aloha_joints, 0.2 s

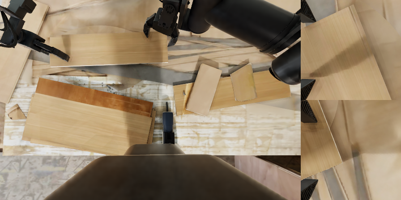R joints -63 -27 79 -83 -149 14 -74, 465 -35 41, 5 11 -99, -35 -93 -12, 103. L joints -70 69 -78 -86 71 76 -15, 383 447 35, -4 -9 -100, -34 -93 9, 103. Camera 146 14 561, 5 -2 -100, 0 -100 2
[-1.217, 1.196, -1.362, -1.505, 1.235, 1.335, -0.260, 1.00, -1.104, -0.467, 1.374, -1.457, -2.601, 0.244, -1.300, 1.00]

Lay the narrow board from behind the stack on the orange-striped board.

[-1.209, 1.194, -1.351, -1.535, 1.285, 1.323, -0.258, 1.00, -1.097, -0.452, 1.363, -1.489, -2.612, 0.235, -1.284, 1.00]
